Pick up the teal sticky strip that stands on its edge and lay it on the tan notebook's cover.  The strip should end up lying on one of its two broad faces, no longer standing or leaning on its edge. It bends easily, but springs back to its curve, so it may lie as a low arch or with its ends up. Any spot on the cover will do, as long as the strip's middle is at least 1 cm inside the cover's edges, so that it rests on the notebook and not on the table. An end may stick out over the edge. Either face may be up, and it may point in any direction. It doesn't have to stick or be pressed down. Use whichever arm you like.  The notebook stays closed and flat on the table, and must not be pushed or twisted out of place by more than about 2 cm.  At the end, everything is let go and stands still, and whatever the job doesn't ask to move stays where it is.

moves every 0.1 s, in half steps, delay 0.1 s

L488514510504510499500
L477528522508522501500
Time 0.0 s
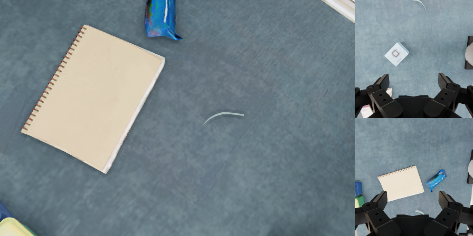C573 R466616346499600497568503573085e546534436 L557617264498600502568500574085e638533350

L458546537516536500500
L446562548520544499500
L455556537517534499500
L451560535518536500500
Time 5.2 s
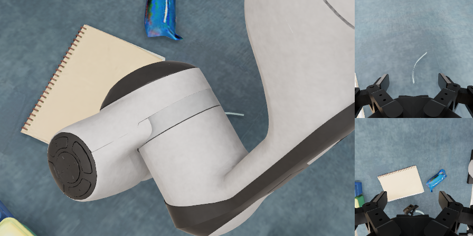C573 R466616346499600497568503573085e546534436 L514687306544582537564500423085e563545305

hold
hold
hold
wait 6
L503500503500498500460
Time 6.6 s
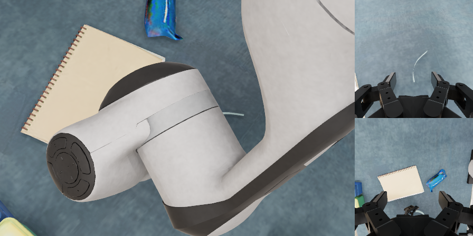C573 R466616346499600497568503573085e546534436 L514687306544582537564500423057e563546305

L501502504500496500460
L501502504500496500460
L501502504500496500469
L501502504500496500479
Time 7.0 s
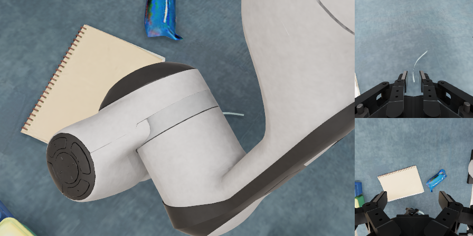C573 R466616346499600497568503573085e546534436 L514687306544582537564500423017e563546305

L501502504500496500488
hold
hold
hold
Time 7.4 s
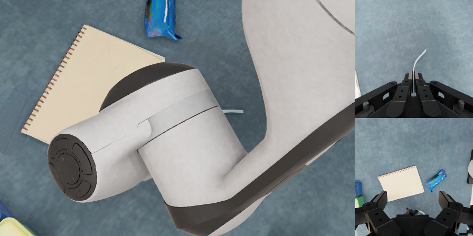C573 R466615346499600497568503573085e546534436 L514688307544582537565500424002e563546305

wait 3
L501482502
L501464502
L490432503
L477404506
L482412507
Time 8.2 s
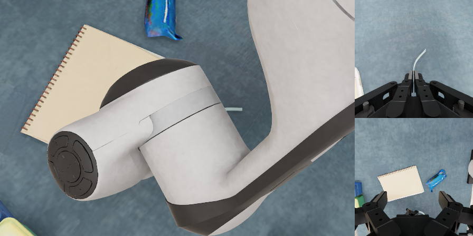C573 R466615346499600497568503573085e546534436 L513685307542582537566500425002e565544306

L488432505
L496460501
L500478500503502495498
L503486500502502493498
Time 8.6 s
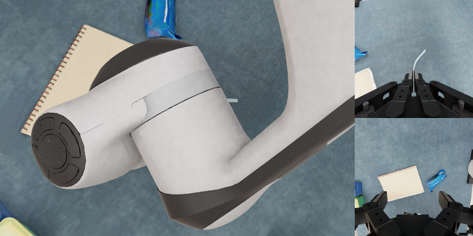C573 R466615346499600497568503573085e546534436 L511677308541583537566501425002e569541308

L500488500
L496490498
L495494497
L496498495
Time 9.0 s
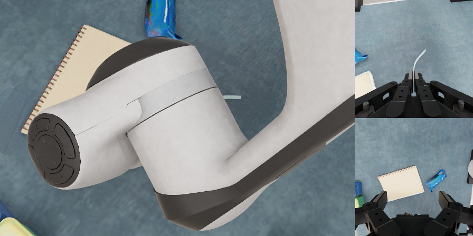C573 R466615346499600497568503573085e546534436 L512675308543582538565500424002e569541308

L499502496
L500504497
L500506497
L500506497
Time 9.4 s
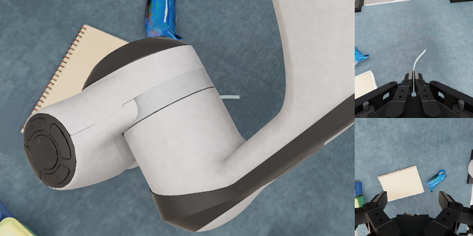C573 R466615346499600497568503573085e546534436 L511675308543582538565500424002e569541308

L500504497
hold
hold
hold
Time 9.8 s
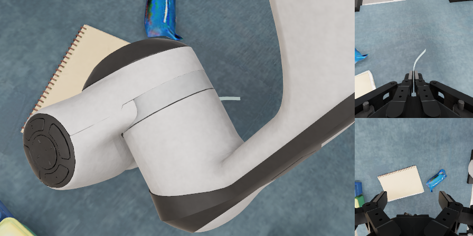C573 R466615346499600497568503573085e546534436 L511675308544582537565500424002e568541308

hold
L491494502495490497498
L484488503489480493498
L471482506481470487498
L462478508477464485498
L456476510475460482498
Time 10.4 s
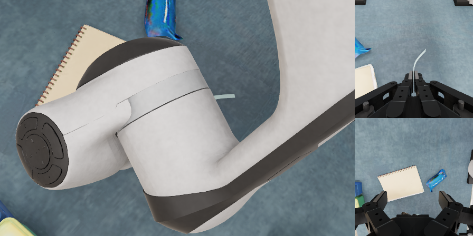C573 R466615346499600497568503573085e546534436 L509674307543582537573493432002e568541308

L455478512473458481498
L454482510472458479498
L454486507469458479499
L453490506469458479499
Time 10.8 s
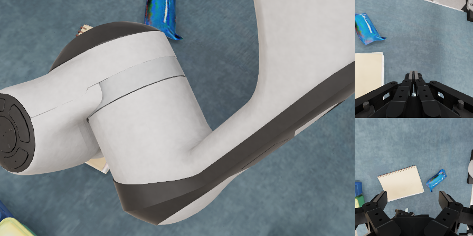C573 R466615346499600497568503573085e546534436 L502670309543583535584477451002e567542309

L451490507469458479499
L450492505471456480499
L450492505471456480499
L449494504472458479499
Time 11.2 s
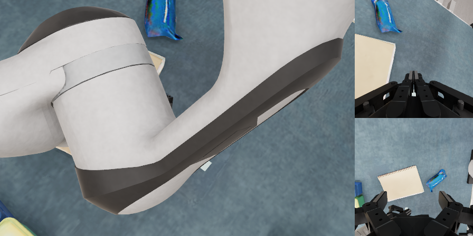C573 R466615346499600497568503573085e546534436 L496668310544584532590463476002e563544310

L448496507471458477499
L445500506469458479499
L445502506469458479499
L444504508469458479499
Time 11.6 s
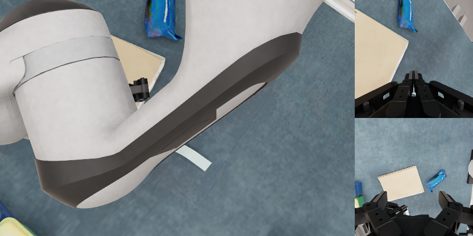C573 R466615346499600497568503573085e546534436 L489667311545584530588452502002e559548311

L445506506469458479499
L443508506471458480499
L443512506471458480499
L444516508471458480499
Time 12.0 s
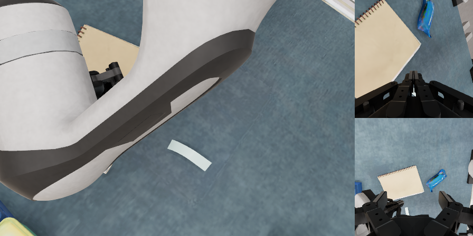C573 R466615346499600497568503573085e546534436 L482668312547583528579445529002e553553313

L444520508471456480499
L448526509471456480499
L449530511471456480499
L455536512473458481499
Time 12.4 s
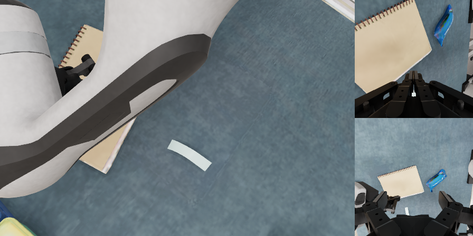C573 R466615346499600497568503573085e546534436 L476671312550583526563445554002e547560314

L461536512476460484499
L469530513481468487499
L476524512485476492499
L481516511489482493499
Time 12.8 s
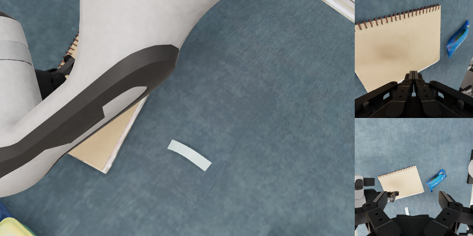C573 R466615346499600497568503573085e546534436 L472677312552581525547448571002e543568315

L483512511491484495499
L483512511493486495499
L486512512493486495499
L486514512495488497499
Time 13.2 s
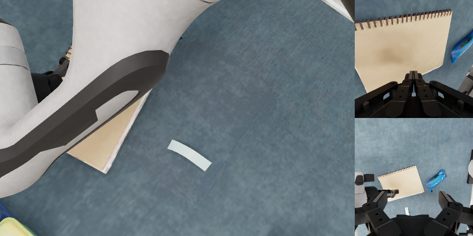C573 R466615346499600497568503573085e546534436 L471680312553581525539450578002e541571315

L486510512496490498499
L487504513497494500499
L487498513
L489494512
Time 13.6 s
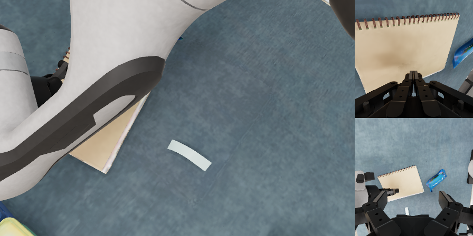C573 R466615346499600497568503573085e546534436 L471682312554580526534451580002e540573315

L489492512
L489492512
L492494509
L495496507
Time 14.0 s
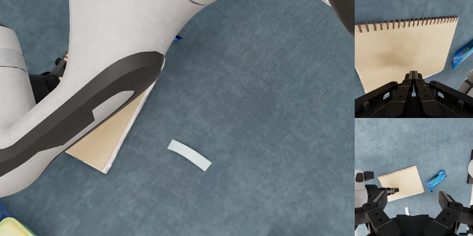C573 R466615346499600497568503573085e546534436 L470681313553581526534452581002e540574316

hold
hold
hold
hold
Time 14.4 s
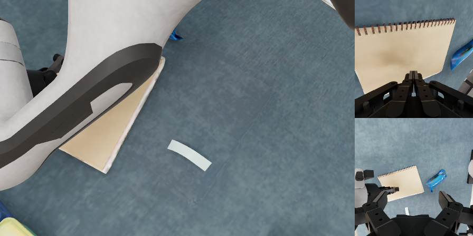C573 R466615346499600497568503573085e546534436 L470681314553581526534452581002e540574317

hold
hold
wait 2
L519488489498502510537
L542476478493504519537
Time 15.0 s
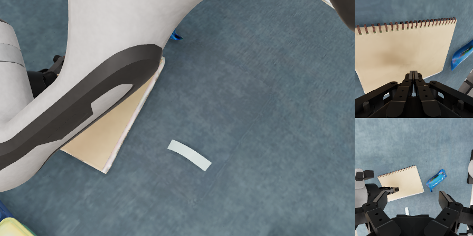C573 R466615346499600497568503573085e546534436 L470681314553581526534452581003e540573317

L567468465487504529534
L593460459484504534524
L604458463483504533515
L618462467483506533505
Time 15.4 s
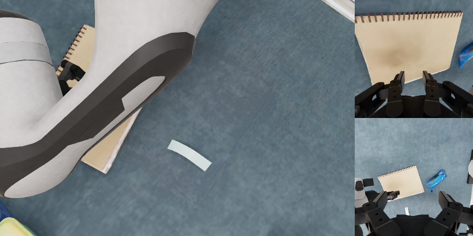C573 R466615346499600497568503573085e546534436 L473679308543587522539460583036e546563318

L627472467483506535500
L620480473483506533500
L625486472481508534500
L623490470481508537500
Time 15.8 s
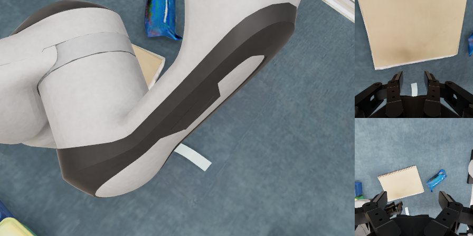C573 R466615346499600497568503573085e546534436 L484676301530594515545472585038e559547319

L614494475484508534500
L614504478484508534500
L610512479484508534500
L601516481484508534500
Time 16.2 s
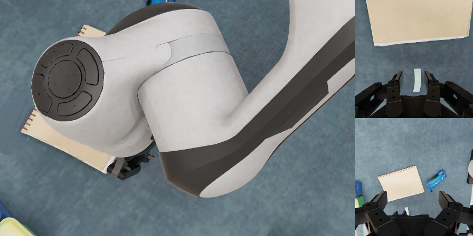C573 R466615346499600497568503573085e546534436 L496677295515599508549486586038e571538319

L580510493488508526500
L562516500491508518500
L545518504495506512500
L534524503495506509500
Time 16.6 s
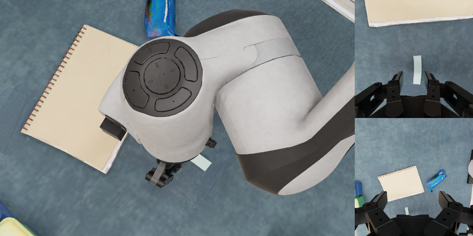C573 R466615346499600497568503573085e546534436 L505681292505600503551495586038e577534318

L530526501496506508500
L527526501496504508500
L524526501496504508500
L521526503498504507500
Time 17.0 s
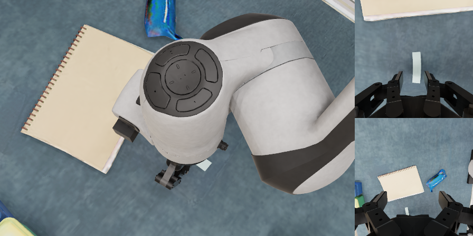C573 R466615346499600497568503573085e546534436 L508684292504600501552497586038e576535318

L521526506498504507500
L519526507498504507500
L518522506498504507500
L516516507499504506500
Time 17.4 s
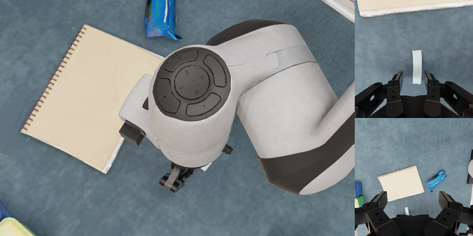C573 R466615346499600497568503573085e546534436 L509687291503600500552498585038e574536318

L515510508499502506500
L514506507499502506500
L512504508499502506500
L512502508499504506500
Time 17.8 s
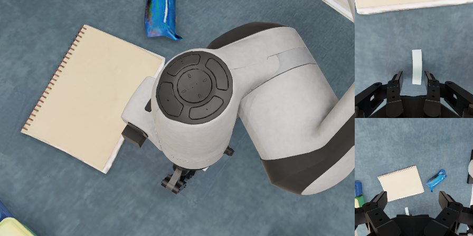C573 R466615346499600497568503573085e546534436 L509688291503600500552498585038e573536318

L512502508
L511500507
L507496505
L503494503
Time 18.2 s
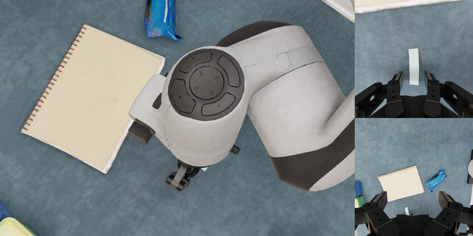C573 R466615346499600497568503573085e546534436 L511689292501600500553499585038e573536317

L500492500
L497492500
L500494500
hold
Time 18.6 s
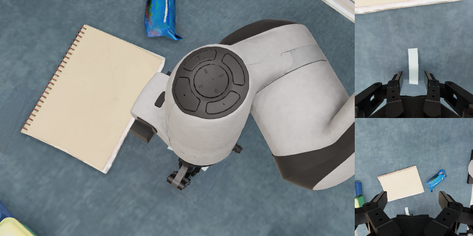C573 R466615346499600497568503573085e546534436 L511689292500600500554500584038e574536317

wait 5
L500504500
L502506499
L502506499
L502506499
L500506497
L500506497
L499506498
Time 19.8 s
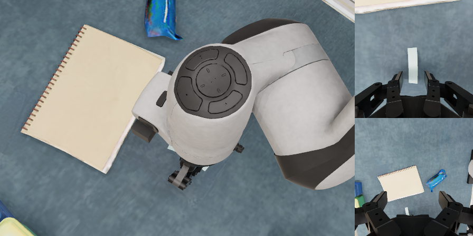C573 R466615346499600497568503573085e546534436 L511688292500600500553500584038e575535317

L500506500
L498506501
L497504500
L496502498
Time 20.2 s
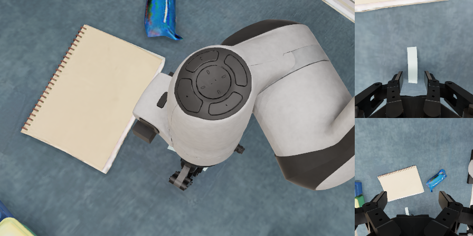C573 R466615346499600497568503573085e546534436 L512689292500600500553499585038e574536317

L496500498
L495500497
L493500498
L494500499
L496500498
hold
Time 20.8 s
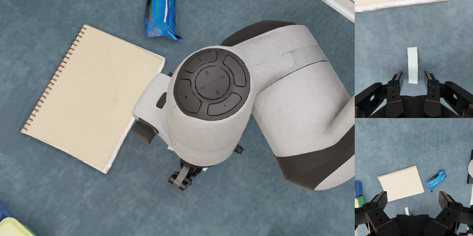C573 R466615346499600497568503573085e546534436 L511689292500600500553500584038e574536317

hold
L500500500500498500462
L500500500500498500462
L500500500500498500466
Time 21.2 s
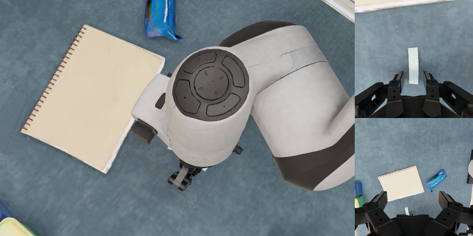C573 R466615346499600497568503573085e546534436 L511689292500600500553500585030e574536317

L500500500500498500476
L500500500500498500485
L500500500500500500495
hold
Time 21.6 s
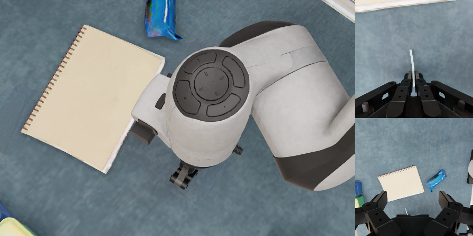C573 R466615346499600497568503573085e546534436 L511689292500600500553500585004e574536317

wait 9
L494482502
L487464506
L457444515500512500496
L432426525500524500496
L416430534499532498496
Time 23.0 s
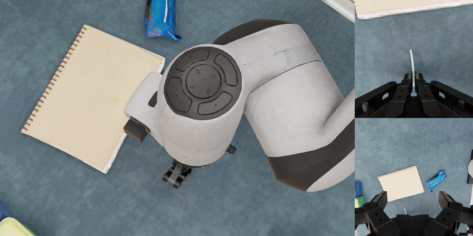C573 R466615346499600497568503573085e546534436 L507686292500600501555500583004e575535317

L410440539499536498496
L423458533499534498496
L425476531499534498496
L422488526497536497496
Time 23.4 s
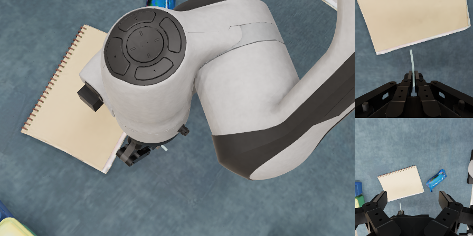C573 R466615346499600497568503573085e546534436 L494677297498600501568500574004e575535319

L427498522496534495496
L420508523498534494496
L420516523498534494496
L424520522497532497496
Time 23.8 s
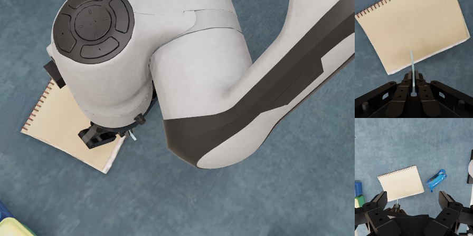C573 R466615346499600497568503573085e546534436 L483676301499600501578501562004e571538319

L443518513497524497496
L460526508497518497496
L473528502496514495496
L480530501497512497496
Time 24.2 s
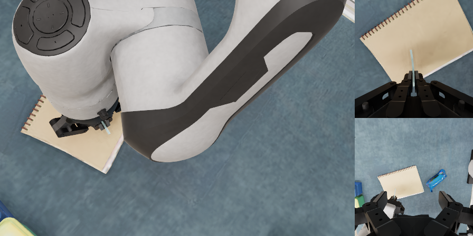C573 R466615346499600497568503573085e546534436 L475679304499600501584500554004e564542320

L484528500497512497496
L484522500497510497496
L486518499497508500496
L486516499497508500496
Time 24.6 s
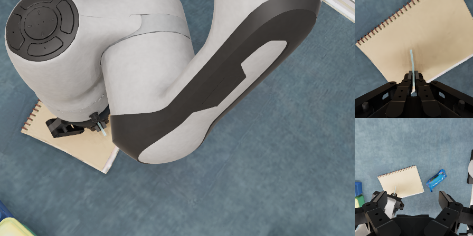C573 R466615346499600497568503573085e546534436 L473683305500600501586499551004e560545319

L486516499497508500496
L486516499497508500496
L487510497496506501496
L489506496497506503496
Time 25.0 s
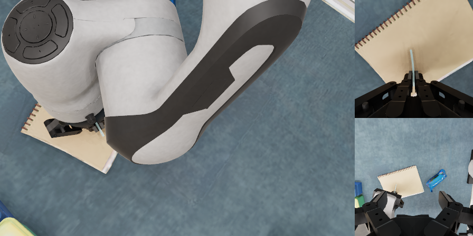C573 R466615346499600497568503573085e546534436 L472686305501600501587499549004e558547319

L491500495497504503496
L491498495
L493498495
L493498495
L495498497
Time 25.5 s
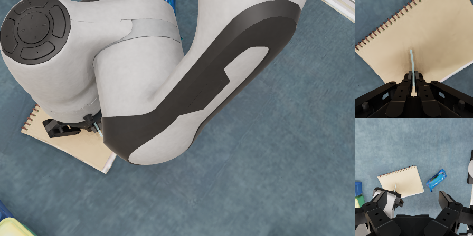C573 R466615346499600497568503573085e546534436 L471686305501600501587499548004e558548319

L496500495
hold
hold
hold
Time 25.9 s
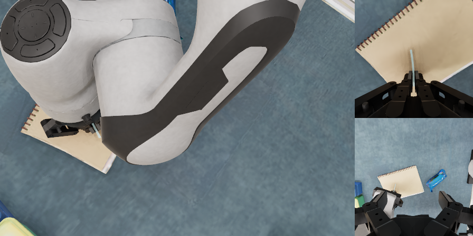C573 R466615346499600497568503573085e546534436 L471686305500600500588500547004e558548319

hold
hold
L500498500500500500540
L500498500500500500540
L500494500500500500540
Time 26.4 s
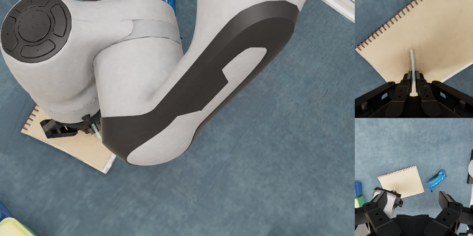C573 R466615346499600497568503573085e546534436 L471686305500600500588500547012e558548319

L500488500500500500540
L500466500500500500540
L501446502500500500540
L506408501500500497540
